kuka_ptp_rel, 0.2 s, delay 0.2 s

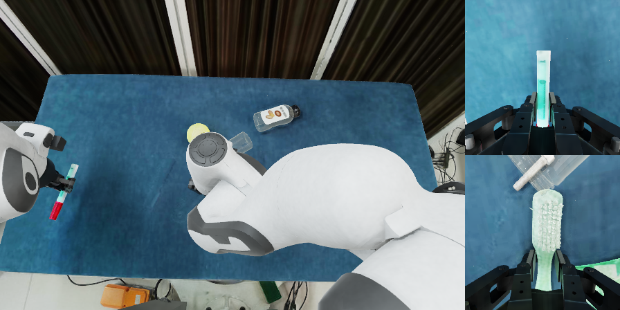R joints 12 23 22 -137 -23 157 13, 392 50 23, 0 0 -100, -7 -100 0, 24. L joints 32 -1 -6 -156 -1 154 -11, 362 427 93, 0 -1 -100, -13 -99 1, 14. Camera 181 -6 873, 36 2 -93, 8 -100 1

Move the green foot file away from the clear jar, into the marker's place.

R: PTP_REL {A1 0.27, A2 -0.82, A3 2.19, A4 1.60, A5 1.27, A6 -2.50, A7 0.86}
R: GRIP(0.5)
L: GRIP(0.0)
